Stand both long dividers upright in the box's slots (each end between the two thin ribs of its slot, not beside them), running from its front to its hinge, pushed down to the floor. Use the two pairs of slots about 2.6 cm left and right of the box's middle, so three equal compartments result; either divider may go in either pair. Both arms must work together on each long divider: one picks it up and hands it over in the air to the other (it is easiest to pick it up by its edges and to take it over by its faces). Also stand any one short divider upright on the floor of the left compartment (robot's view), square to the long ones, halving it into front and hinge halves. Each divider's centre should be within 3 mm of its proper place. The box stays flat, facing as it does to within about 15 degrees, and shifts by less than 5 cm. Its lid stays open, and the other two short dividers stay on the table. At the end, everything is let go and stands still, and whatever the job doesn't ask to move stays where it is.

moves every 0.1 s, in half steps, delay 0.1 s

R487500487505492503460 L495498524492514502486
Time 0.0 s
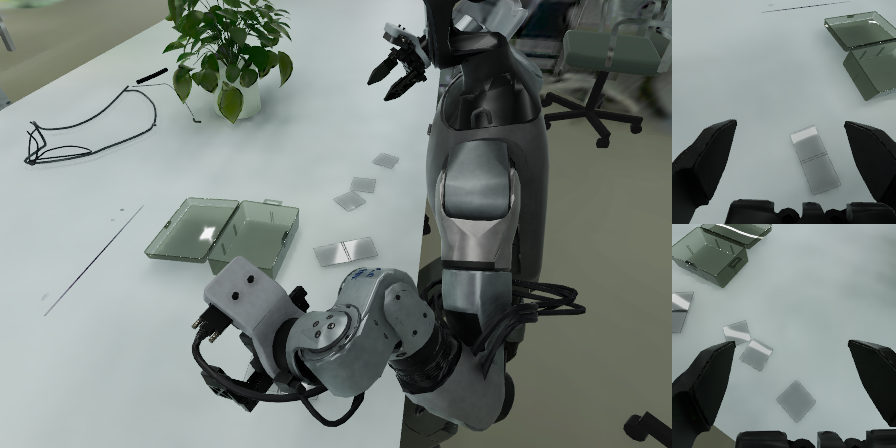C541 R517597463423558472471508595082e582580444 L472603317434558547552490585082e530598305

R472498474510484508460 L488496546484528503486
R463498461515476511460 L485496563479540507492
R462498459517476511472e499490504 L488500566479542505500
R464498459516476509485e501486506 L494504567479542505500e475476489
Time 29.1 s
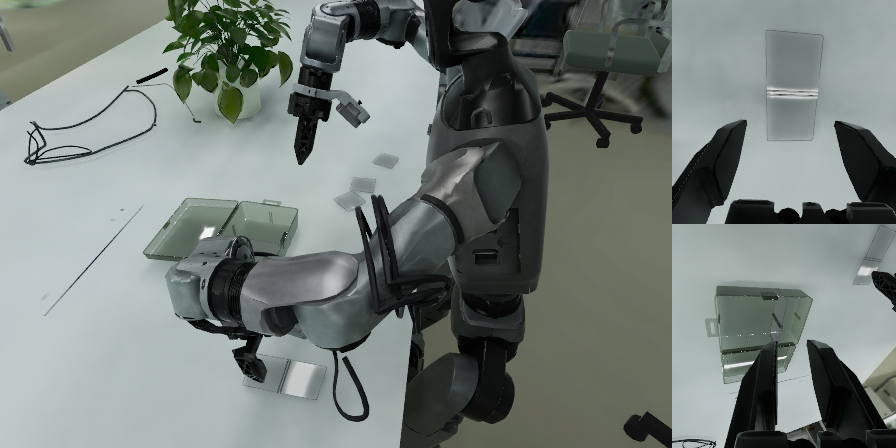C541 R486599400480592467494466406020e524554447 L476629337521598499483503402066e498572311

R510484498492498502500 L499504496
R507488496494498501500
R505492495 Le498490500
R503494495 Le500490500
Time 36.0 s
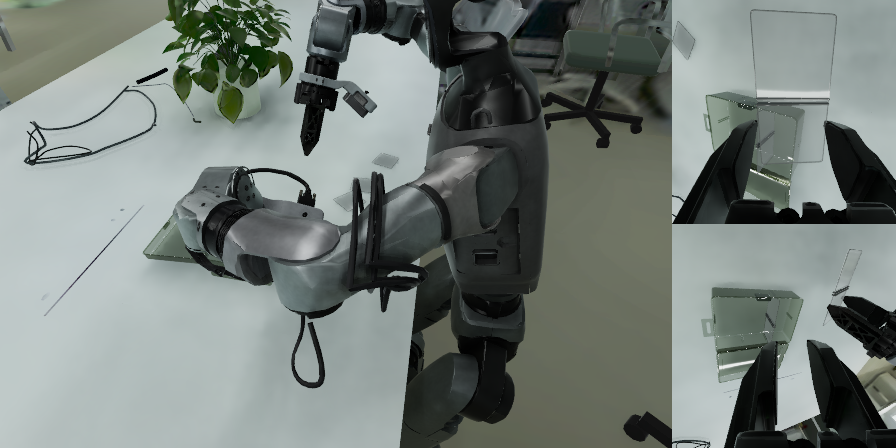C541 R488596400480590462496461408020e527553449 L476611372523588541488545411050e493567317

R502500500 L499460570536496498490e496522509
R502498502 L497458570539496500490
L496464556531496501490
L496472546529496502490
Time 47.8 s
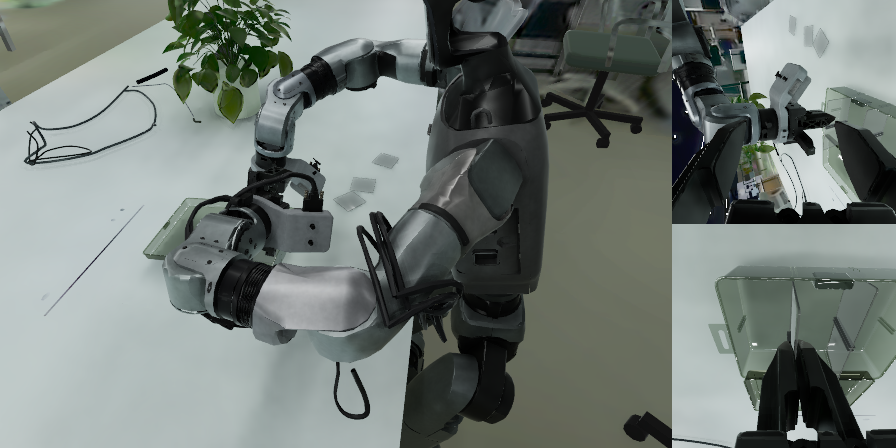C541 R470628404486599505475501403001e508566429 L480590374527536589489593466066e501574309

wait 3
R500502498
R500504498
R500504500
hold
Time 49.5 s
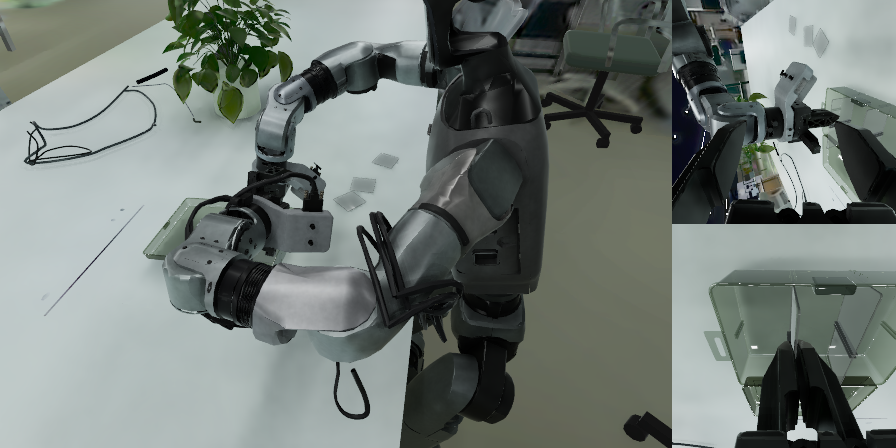C541 R470630404486599505474501403001e508567429 L480590374527536589489593466066e501574309

R502510500
R500512500
R500514500
R500510500
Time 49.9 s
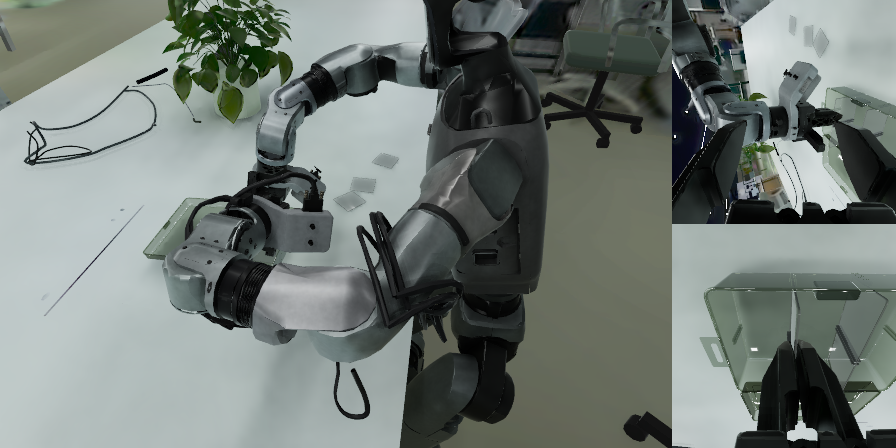C541 R471632404486599505474501403001e508568429 L480590374527536589489593466066e501574309

R500510500
R500512500
R500508500
R498506500
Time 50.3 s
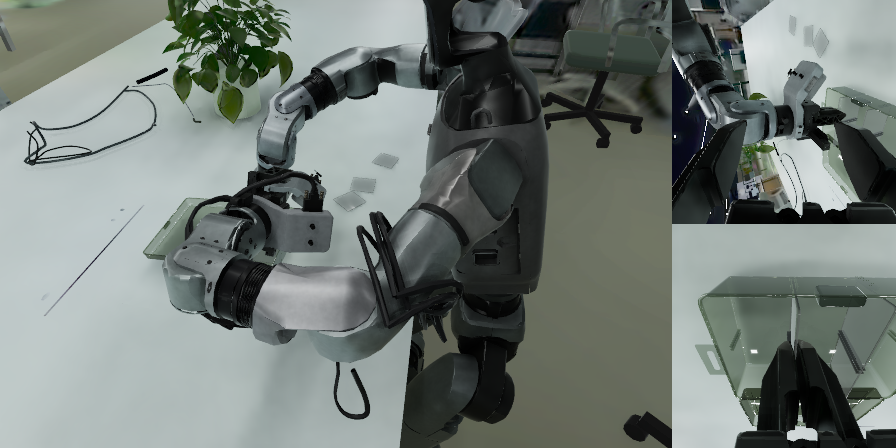C541 R471634404486599505474501403001e508569428 L480590374527536589489593466066e501574309

R500506500
R500508500
R500508500
R500506500
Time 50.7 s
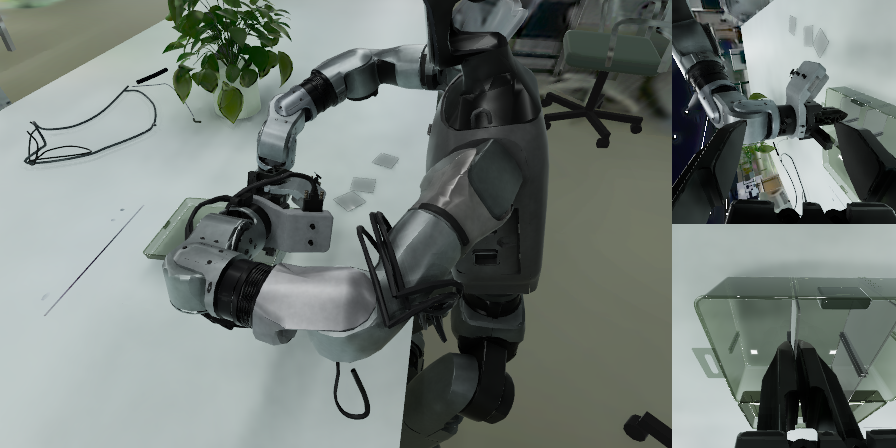C541 R470635404486599505474501403001e508570428 L480590374527536589489593466066e501574309

R500500500
hold
hold
hold
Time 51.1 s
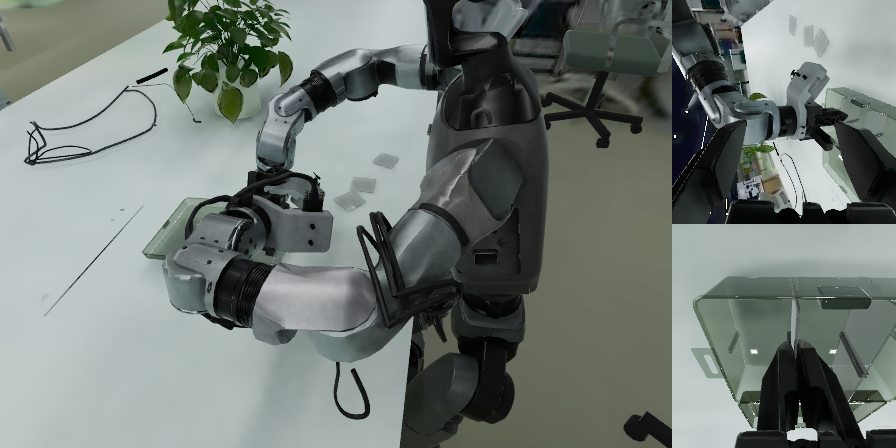C541 R470635404485599505474501403001e508570428 L480590374527536589489593466066e501574309

R500498500500500500534 L493502508495498497460
R500496500500500500534 L487504513490496492460
R500486498500500500523 L483502516487496488467
R500476498500500500505 L483506516486496485486
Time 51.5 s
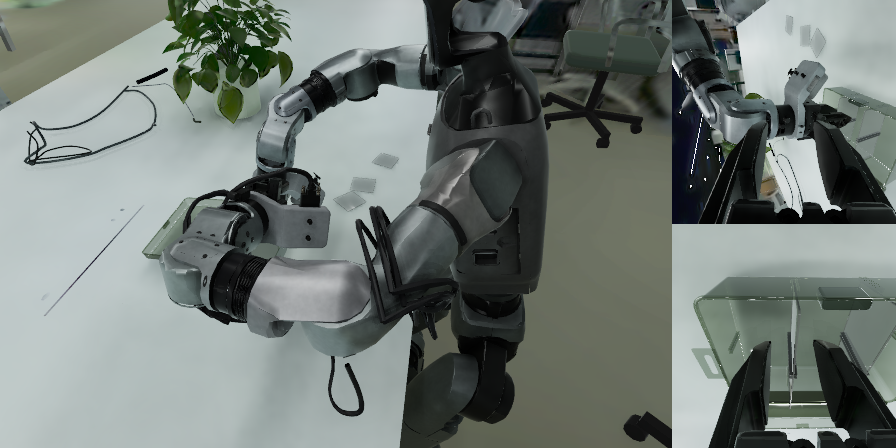C541 R470635404486599505474501403031e508569428 L479590375527539588491592462029e499573311

R504448501 L485508514486496485495
R509426504 L485508514486494485500
R510442500 L490506508492496490500
R531462510495488497500 L492502508492496492500
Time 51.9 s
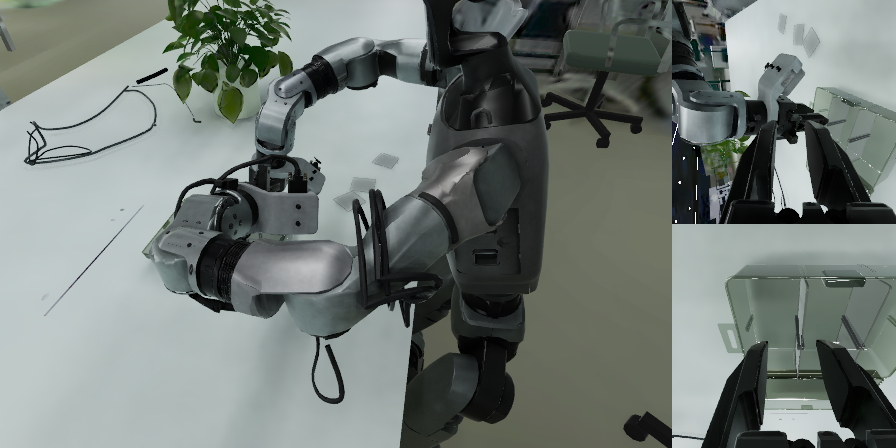C541 R471627406485599506473502404034e509566431 L476592378529544585499589454020e496570314

R547470527497478497500 L492502508492498492500
R551472534497476497500 L490498508492498492500
R559484528499472494500 L490500508492496492500
R563492533499472494500 L490500508490496492500
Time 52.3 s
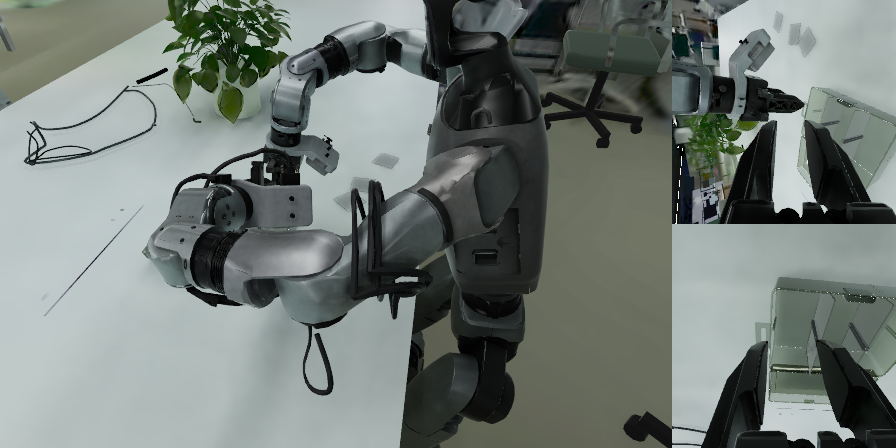C541 R477622413486599505482503402034e514562439 L474593379530548583504586449020e494569316

R561496536499472494500 L490500508490496492500
R560504538499470496500 L492500508492498492500
R562510540499466494500 L492500508492496490500
R556512539499468496500 L492498508492498492500
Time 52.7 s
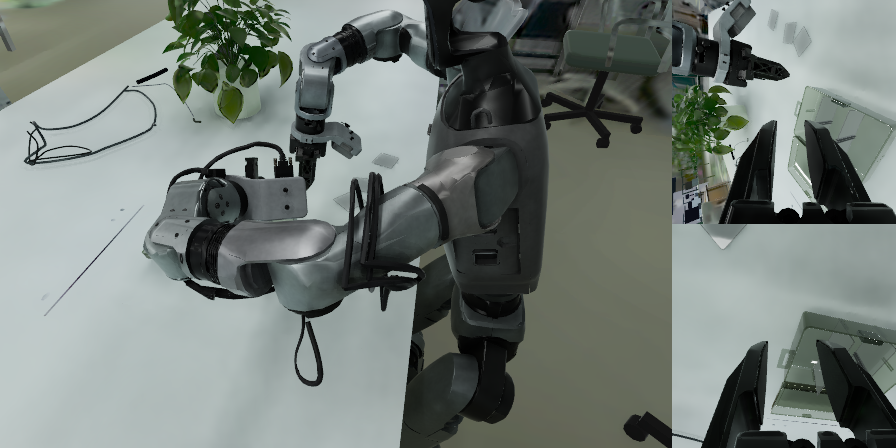C541 R488622421490599503497503400034e521560446 L473594380531551580509582444020e493568318

R553518537501466496500 L492498508490496492500
R556524539501464496500 L491498506490496490500
R544520533501470496500 L491498506492496492500
R536520531502470498500 L493496508492498492500
